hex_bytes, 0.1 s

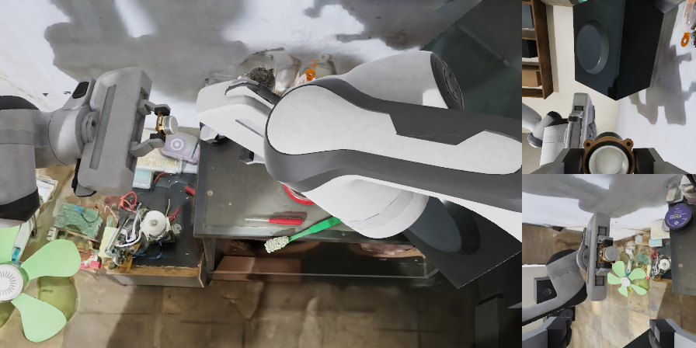R -37 666 300, -76 65 8, 64 76 -7, 56. L -146 755 369, 94 -33 -5, 8 8 99, 34. Camera 959, 0 93 36, 100 0 0

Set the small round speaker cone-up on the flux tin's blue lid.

7AB8457917777FD7FB46F81682680A7DF88C7EDA8A
